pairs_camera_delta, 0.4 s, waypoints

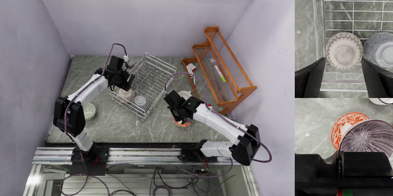R 175 104 905, 0 9 100, 89 -46 4, 3. L -137 -81 967, 29 -4 96, 84 48 -23, 70. Camera 957, 4 -52 -86

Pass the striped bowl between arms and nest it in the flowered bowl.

R: position x=-10 y=+17 z=+29 rotation rx=-2.7 ry=-0.9 rz=-0.3 grip=-3 | L: position x=-1 y=+18 z=+33 rotation rx=-4.4 ry=-1.5 rz=+0.7 grip=-9
